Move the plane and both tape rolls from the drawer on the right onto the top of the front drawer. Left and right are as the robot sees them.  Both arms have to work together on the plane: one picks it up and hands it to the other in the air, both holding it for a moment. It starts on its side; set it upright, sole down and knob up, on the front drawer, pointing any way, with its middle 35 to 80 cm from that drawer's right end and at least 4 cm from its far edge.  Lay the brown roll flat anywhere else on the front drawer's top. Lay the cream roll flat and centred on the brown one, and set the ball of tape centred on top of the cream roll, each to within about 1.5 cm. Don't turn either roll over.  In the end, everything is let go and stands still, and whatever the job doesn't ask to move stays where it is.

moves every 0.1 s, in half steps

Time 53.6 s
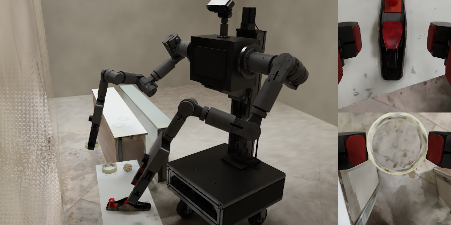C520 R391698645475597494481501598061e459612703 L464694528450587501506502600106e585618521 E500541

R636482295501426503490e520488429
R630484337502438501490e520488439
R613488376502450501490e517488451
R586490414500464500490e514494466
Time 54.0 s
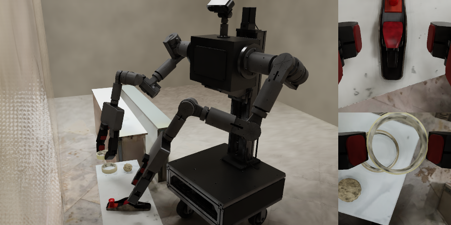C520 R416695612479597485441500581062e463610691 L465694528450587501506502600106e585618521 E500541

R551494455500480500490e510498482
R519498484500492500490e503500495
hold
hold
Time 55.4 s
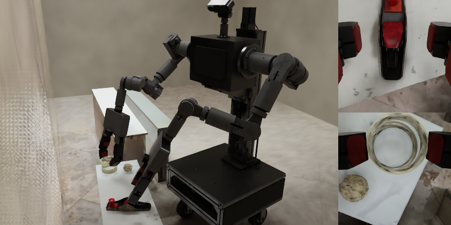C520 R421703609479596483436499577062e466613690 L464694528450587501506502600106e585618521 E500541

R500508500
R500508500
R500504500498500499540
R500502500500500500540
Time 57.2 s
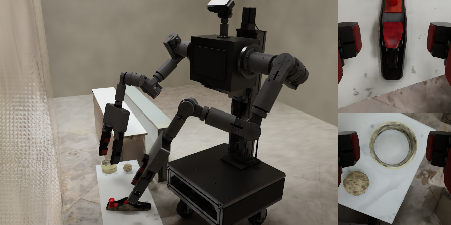C520 R420696610479596484436499577106e464611690 L464694528450587501506502600106e585618521 E500541

R500492500
hold
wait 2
R514502497501502498500e501498496
R546506490502508494500e505494486
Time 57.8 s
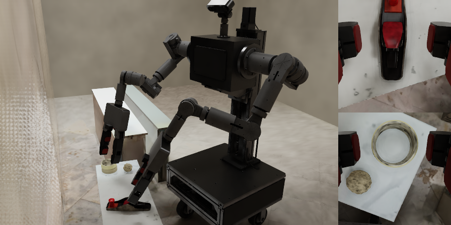C520 R423695609480597484438500578106e464610689 L464694528450587501506502600106e585618521 E500541

R583510485502514490500e510492475
R606510488506518487500e514490469
R607510496508518488500e514488466
R591510502508516491500e514490473
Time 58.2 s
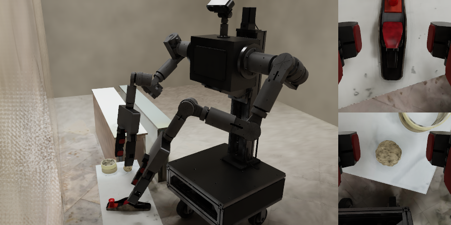C520 R444698607487599491448501586106e467608684 L464694528450587501506502600106e585618521 E500541

R557506505506510495500e508492481
R520502502e503496492
hold
hold
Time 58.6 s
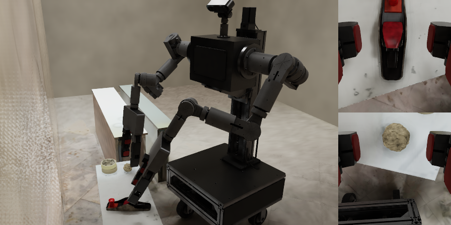C520 R449698608488599493451500587106e468608682 L464694528450587501506502600106e585618521 E500541

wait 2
R493508500
R486518500
R481522499
R488516499
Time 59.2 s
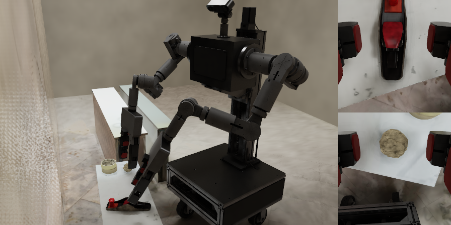C520 R446701607488599493451500587106e468608682 L464694528450587501506502600106e585618521 E500541

R496518499
R500524500
R500528500
R500528500
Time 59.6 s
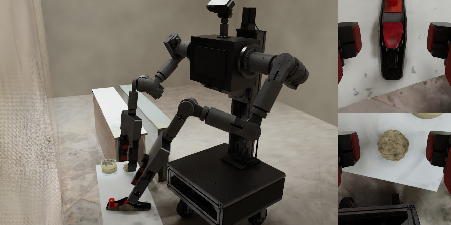C520 R446706607488599493451500587106e468609683 L464694528450587501506502600106e585618521 E500541

R500526500
R500516500
R500510500
R500510500
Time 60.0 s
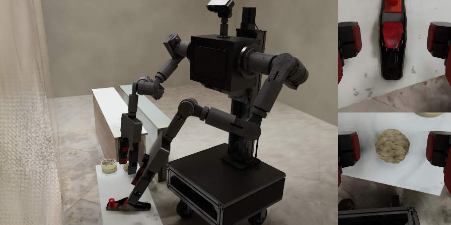C520 R446710607488599493451500587106e469610683 L464694528450587501506502600106e585618521 E500541

R500506500500500500460
R500500500500500500460
R500500500500500500460
R500500500500500500460
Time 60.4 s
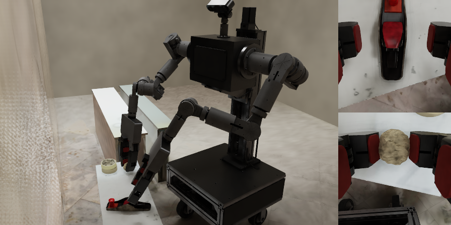C520 R446710607488599493451500587035e469610683 L464694528450587501506502600106e585618521 E500541

R500500500500500500464
R500500500500500500485
hold
hold
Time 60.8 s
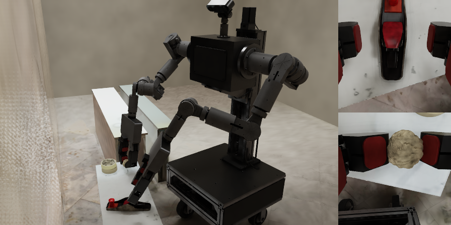C520 R446710607488599493451500587012e469610683 L464694528450587501506502600106e585618521 E500541

hold
R500488500
R500476500
R500472500
R500472500
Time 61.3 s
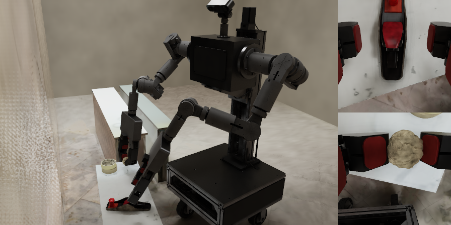C520 R446706608487599493451500587012e468609683 L464694528450587501506502600106e585618521 E500541

R500472500
R500472500
R500476500
R500488500
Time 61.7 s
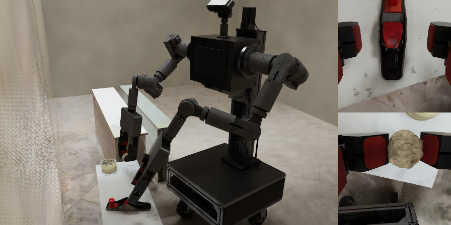C520 R445701608487599493451500587012e467607682 L464694528450587501506502600106e585618521 E500541

hold
hold
hold
R446482501497510508497e489492505
R346446508490530522497e470478516
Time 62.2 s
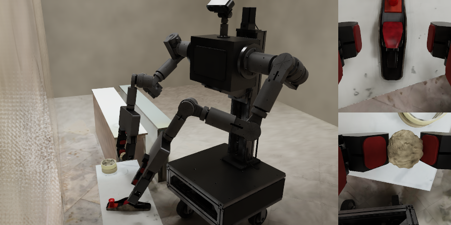C520 R442699607486599492453500588013e467607682 L464694528450587501506502600106e585618521 E500541

R326436513490534525497e466476518
R410466511496516512497e483486507
R483492500
hold
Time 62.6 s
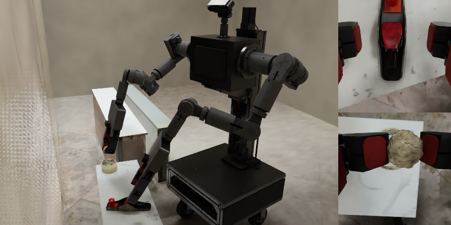C520 R419690610473596491467499594013e462603684 L464694528450587501506502600106e584618521 E500541

hold
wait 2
R501512498
R501524498
R501524498
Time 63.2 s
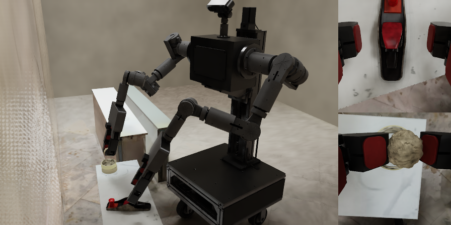C520 R419693609474596491467500594013e463604685 L464694528450587501506502600106e584618521 E500541

R501522498
R500522500
R500516500
R500510500
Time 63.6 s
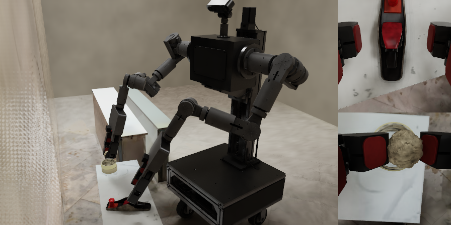C520 R420697609474596491467500594013e464606685 L464694528450587501506502600106e584618521 E500541

R500506500500500500540
R500502500500500500540
R499500502500500500540
R500500500500500500540
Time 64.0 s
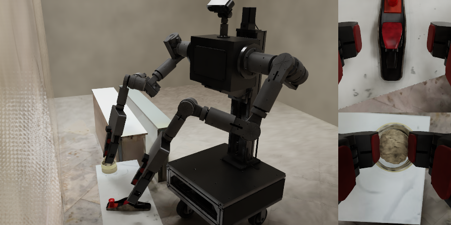C520 R419698609474596491467500594069e464606685 L464694528450587501506502600106e584618521 E500541

R500500500500500500540
R500500500500500500525
R500500500500500500512
hold
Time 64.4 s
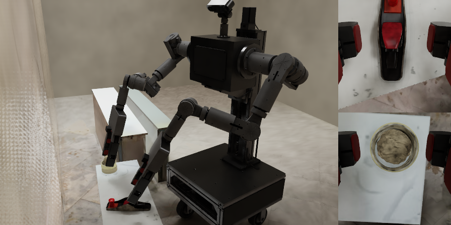C520 R419698609474596491467500594106e464606685 L464694528450587501506502600106e584618521 E500541

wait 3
R502488501
R503476502
R503474502e504502498
R504472501e502502497
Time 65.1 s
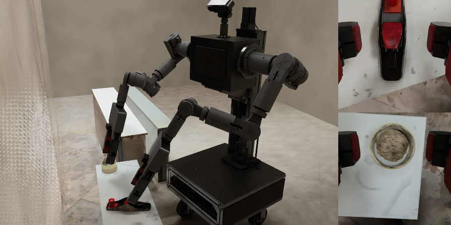C520 R420694610474596491467499594106e464605684 L464694528450587501506502600106e584618521 E500541

R506472502
R504474501
R503474502
R503472502
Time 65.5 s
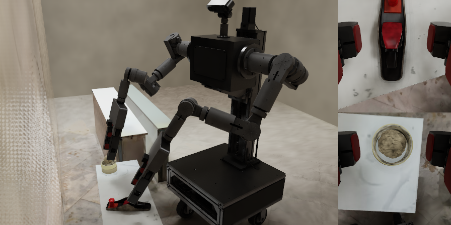C520 R421688611474596492467499594106e463604684 L464694528450587501506502600106e584618521 E500541

R504472501
R504472501
R506472502
R503474502
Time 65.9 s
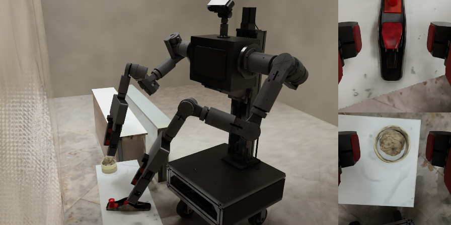C520 R422682611474596492467499594106e462602683 L464694528450587501506502600106e584618521 E500541

R502486501
R501496498e507506497
Re507508497
hold
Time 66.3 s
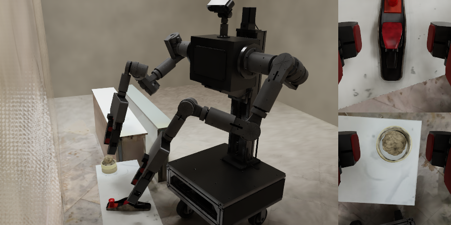C520 R422680610474596491467500594106e463602682 L464694528450587501506502600106e584618521 E500541

hold
hold
hold
hold
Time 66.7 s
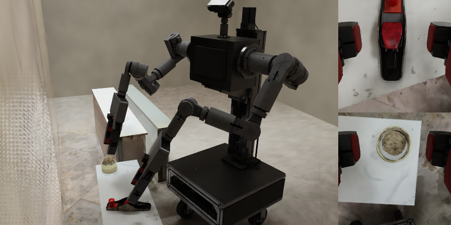C520 R422680610474596491467500594106e463602682 L464694528450587501506502600106e584618521 E500541

hold
hold
hold
hold
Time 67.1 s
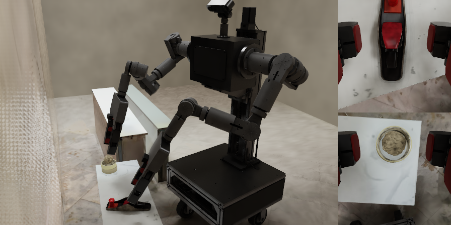C520 R422680610474596491467500594106e463602682 L464694528450587501506502600106e584618521 E500541

hold
hold
hold
hold
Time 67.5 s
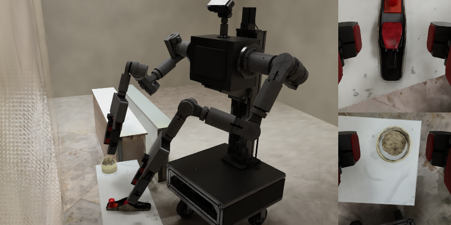C520 R422680610474596491467500594106e463602682 L464694528450587501506502600106e584618521 E500541

done
